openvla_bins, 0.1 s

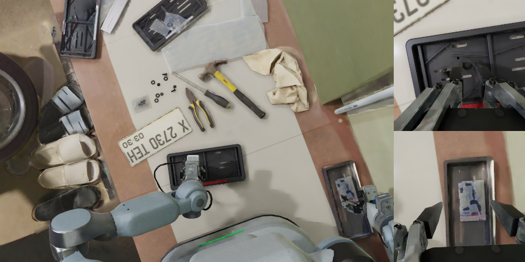R 556 225 1303, -7 -23 97, 97 -23 1, 75. L -12 131 1380, 1 -23 97, 100 -1 -1, 17. Camera 1435, -1 -10 -99

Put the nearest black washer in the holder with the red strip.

128 128 128 128 128 128 188 128 130 130 128 128 128 23
